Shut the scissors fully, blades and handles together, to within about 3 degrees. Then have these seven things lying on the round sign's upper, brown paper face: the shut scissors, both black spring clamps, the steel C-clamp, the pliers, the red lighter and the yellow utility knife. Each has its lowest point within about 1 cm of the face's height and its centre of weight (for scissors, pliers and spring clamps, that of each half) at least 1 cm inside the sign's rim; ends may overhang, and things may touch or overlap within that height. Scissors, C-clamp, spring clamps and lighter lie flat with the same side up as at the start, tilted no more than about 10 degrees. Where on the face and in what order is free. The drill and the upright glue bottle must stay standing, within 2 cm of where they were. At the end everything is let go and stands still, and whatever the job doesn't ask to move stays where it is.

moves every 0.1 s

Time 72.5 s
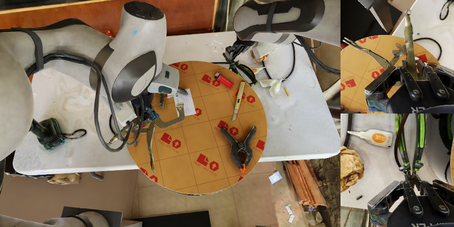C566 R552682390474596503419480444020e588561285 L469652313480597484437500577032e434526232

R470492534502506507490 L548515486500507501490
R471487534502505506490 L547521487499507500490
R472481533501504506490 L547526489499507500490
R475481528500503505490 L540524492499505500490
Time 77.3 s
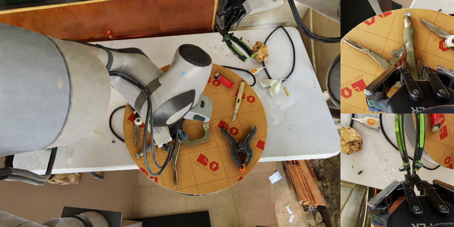C566 R542655401478597492416477451020e579567289 L488670306477596486446499584031e442529249

hold
hold
hold
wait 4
R497501497 L501499501500500499514
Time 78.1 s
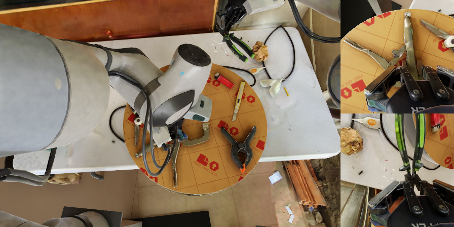C566 R542655400478597492416477451020e579567289 L488670306477597487446499584031e441529249

R494501494500501501490 L501500500500500499510
R491502488499502500490 L501500500500500499510
R489501483 L501501500500500499505
R485501476499503500490 L500504498
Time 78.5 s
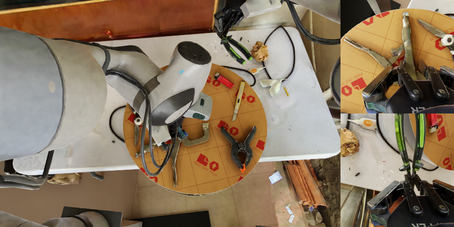C566 R540656398478597492416477452020e579565288 L488668307478597488447498585041e441528248

R481500470499504500490 L500507496
R478501464499505500490 L501500496
R477501460498505500490 L503491499
R479501461498505499490 L500476501
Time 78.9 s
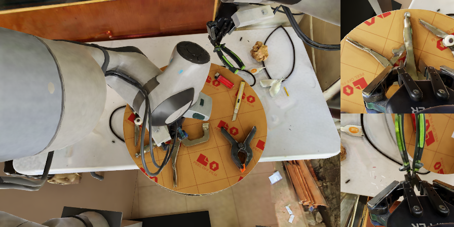C566 R534657391477597492414476454020e578559284 L489669307479597487447499584041e441528247

R481500463498505499490 L497462503
R484500469499504499490 L494455504
R484500472500504499490 L490451504
R484501475500504500490 L487450504
